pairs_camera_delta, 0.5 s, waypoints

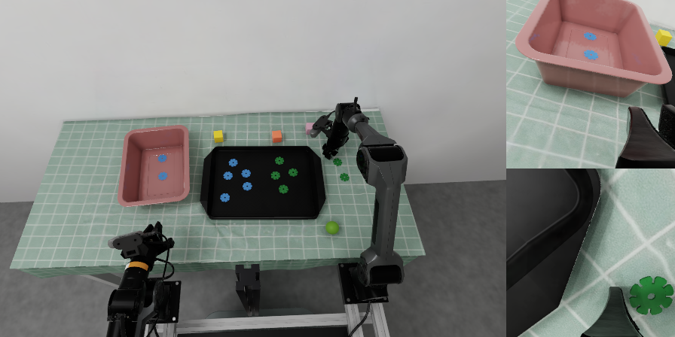R 294 -64 1089, 1 49 87, 64 -67 37, 48. L -280 170 826, -1 -57 82, 95 -26 -17, 18. Camera 932, -1 -49 -87

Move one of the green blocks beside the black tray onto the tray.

R: position x=-8 y=-9 z=-21 rotation rx=+0.6 ry=-0.3 rz=-0.1 grip=-23 | L: grip=-1
